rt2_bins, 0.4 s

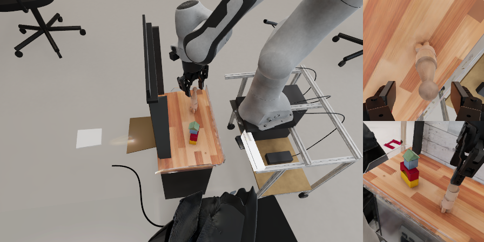R 253 -79 140, -10 15 -98, -87 -50 1, 57. Camera 396 537 819, -8 -57 -82, -99 14 1

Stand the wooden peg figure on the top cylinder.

0 130 124 157 128 126 128 45
